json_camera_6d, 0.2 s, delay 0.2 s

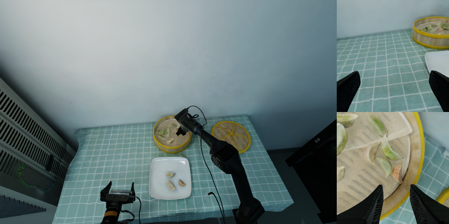R 112 115 1022, 11 34 94, 79 -60 12, 38. L -225 350 765, 2 -49 87, 100 7 2, 99. Camera 953, -3 -66 -75
{"right": {"position": [0.112, 0.115, 1.022], "rotation": [-0.600, -0.728, 0.332, 0.793, -0.597, 0.122], "gripper": 0.038}, "left": {"position": [-0.225, 0.350, 0.765], "rotation": [0.074, -0.869, -0.488, 0.997, 0.072, 0.023], "gripper": 0.099}}

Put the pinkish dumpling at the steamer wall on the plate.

{"right": {"position": [0.115, 0.116, 1.025], "rotation": [-0.598, -0.726, 0.340, 0.794, -0.596, 0.123], "gripper": 0.036}, "left": {"position": [-0.225, 0.350, 0.765], "rotation": [0.073, -0.869, -0.489, 0.997, 0.071, 0.023], "gripper": 0.099}}
